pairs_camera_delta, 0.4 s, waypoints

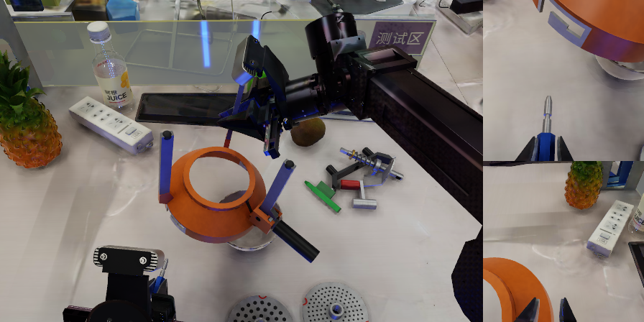R -21 -59 595, -89 20 40, 12 -76 64, 14. L -114 170 549, 16 -30 94, 99 8 -14, 12. Camera 604, 0 -65 -76

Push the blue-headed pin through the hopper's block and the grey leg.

R: position x=+0 y=-1 z=-3 rotation rx=+0.4 ry=-0.6 rz=+0.0 grip=-14 | L: position x=+44 y=-24 z=-34 rotation rx=-0.5 ry=+13.1 rz=+12.2 grip=-12
